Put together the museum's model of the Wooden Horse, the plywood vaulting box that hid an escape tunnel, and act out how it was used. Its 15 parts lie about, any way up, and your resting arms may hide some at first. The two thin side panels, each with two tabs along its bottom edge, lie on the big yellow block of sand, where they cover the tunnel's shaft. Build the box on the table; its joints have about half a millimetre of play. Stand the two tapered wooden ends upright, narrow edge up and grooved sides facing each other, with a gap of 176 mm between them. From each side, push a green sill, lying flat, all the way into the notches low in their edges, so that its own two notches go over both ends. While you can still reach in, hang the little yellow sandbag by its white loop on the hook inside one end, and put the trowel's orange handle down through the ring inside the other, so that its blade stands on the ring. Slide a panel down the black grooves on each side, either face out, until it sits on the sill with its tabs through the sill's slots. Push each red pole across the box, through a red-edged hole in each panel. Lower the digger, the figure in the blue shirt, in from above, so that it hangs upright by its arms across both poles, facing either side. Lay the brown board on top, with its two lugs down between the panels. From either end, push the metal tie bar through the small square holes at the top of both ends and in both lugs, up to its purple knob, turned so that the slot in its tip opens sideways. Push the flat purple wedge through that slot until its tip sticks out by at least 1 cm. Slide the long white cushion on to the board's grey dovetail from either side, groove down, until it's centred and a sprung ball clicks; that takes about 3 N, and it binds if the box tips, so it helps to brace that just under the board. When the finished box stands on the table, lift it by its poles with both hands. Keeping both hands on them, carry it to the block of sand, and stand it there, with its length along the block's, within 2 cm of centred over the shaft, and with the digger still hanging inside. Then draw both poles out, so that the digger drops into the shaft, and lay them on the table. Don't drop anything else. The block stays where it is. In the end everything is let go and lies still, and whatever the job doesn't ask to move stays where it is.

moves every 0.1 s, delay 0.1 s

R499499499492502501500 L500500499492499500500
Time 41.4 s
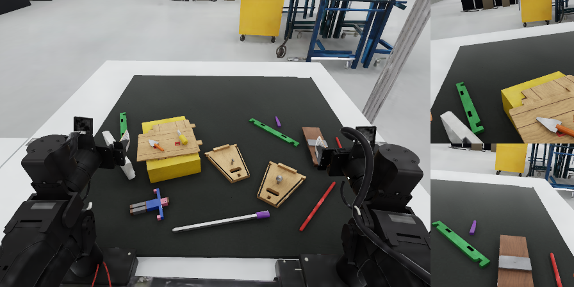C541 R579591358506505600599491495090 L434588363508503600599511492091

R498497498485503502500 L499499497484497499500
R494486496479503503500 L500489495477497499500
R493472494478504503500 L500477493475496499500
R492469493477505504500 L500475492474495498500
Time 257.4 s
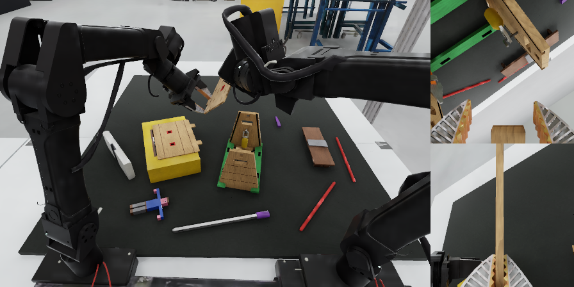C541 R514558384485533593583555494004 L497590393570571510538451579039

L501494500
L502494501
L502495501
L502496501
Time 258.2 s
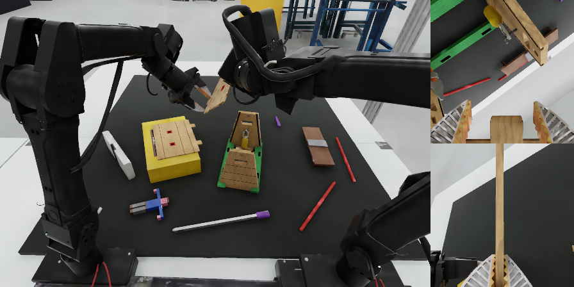C541 R514558384485533593583555494004 L497588393570570510538450578039

L493494497499501501500
L486488494
L478481494
L474477493
R500503499499500500497 L478480494
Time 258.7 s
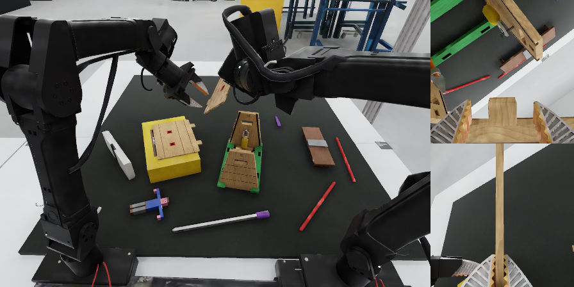C541 R514558384485533593583555494004 L492584393570570511538449577039

R500505498498500499497 L484486494
R505509495491498496497 L492496495497501500540
R509513493485496493497 L496502496497500500540
R513511491479494490497 L499505497497500500532
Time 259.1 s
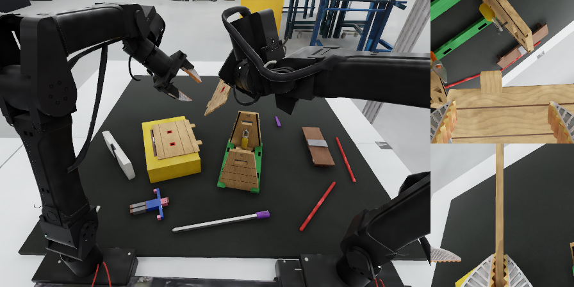C541 R515560383485536592585553493004 L488577393571570512538448577068

R516504492476494490497 L499505498498500501512
R517504491474493489497 L499505498498500501506
R516513489471492487497 L499505498
R516522487469492486497 L499505498
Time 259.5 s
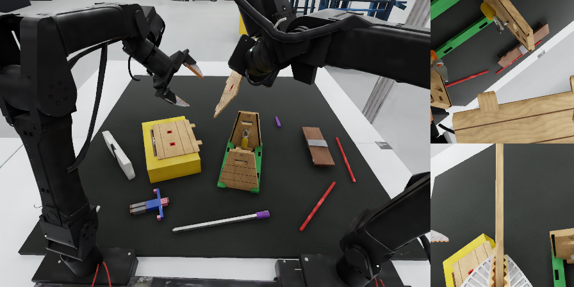C541 R519556383484549586587548489004 L488577393571570511538448577090

R516523486469491485497 L499505499
R515521488471491486497 L499505499
R513518490474492487497 L499505499
R508523494479494489497 L499504500
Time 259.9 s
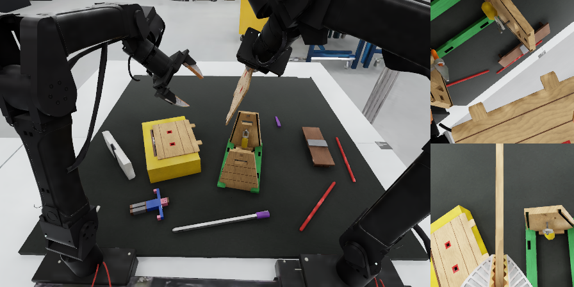C541 R524557382485571569592535484004 L488578392571570511538449577090

R504527497484495491497 L499504499
R502525497488496493497 L499504500
R500521499491498495497 L499504500
R499519500493499496497 L499504500
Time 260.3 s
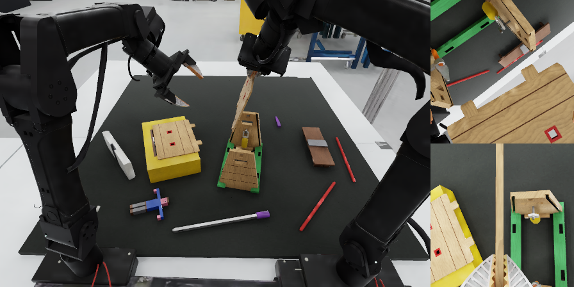C541 R525562382487579560595528483004 L488578392571570511538449577090

R498520501494499496497 L500504500
R498521501494499496497 L500504500
R498522501494499496497 L499504500
R498525501494499496497 L500503500
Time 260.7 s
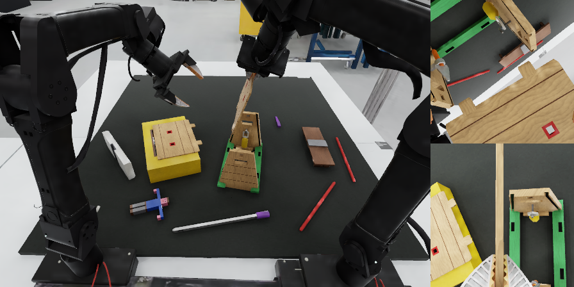C541 R524563382488580559595527483004 L488578392571570511538449577090

R497525501494499496497 L500502501
R497524501494499496497
R497519502495500496497
R498517502496500497497
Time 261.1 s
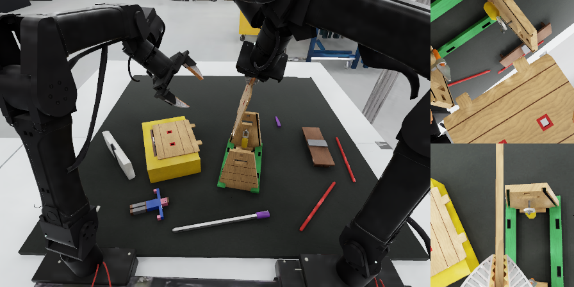C541 R524566382489582557595525482004 L488578392571570511538450577090

R499515502496500497497
R499514501496500497497
R499514501496500497497
R499514501496500497497
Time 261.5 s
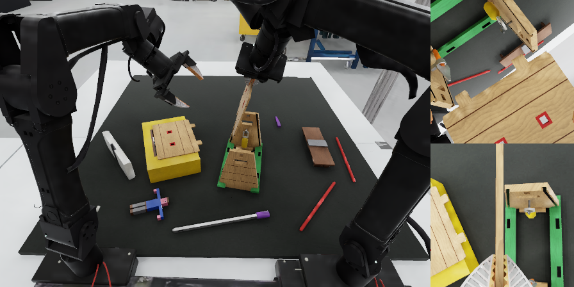C541 R524567383490582556595524482004 L488578392571570511538450577090

R500512500497500497497
R501508499498500498497
R501504499
hold
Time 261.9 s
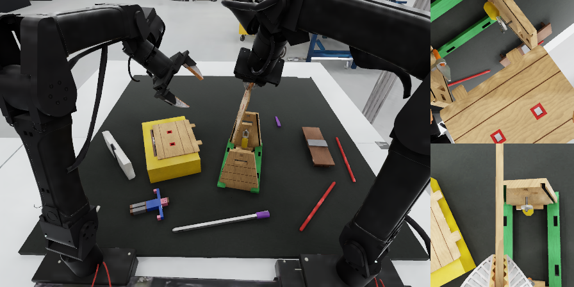C541 R524570383491584554596522481004 L488578392571570511538450577090

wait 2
R500502500
R500503500
R499505500499500499497
R499506501
R498506502499501499497
